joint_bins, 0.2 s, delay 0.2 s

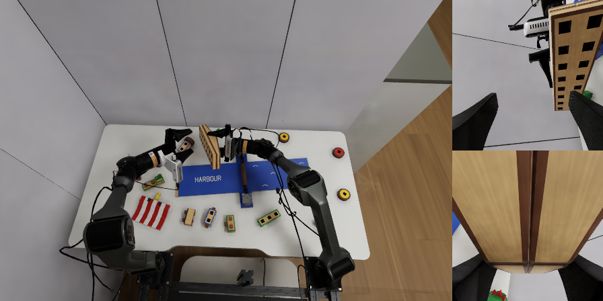R joints 27 142 -105 -73 -55 -8, 466 120 173, 20 97 -10, 51 -1 86, 63. L joints 12 91 -52 88 -57 15, 392 186 289, 61 -75 -26, -36 3 -93, 84. Camera -82 42 1089, 48 1 -88, 2 -100 0

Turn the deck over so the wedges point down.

128 128 127 127 128 129 127 120 133 126 120 133 132 219
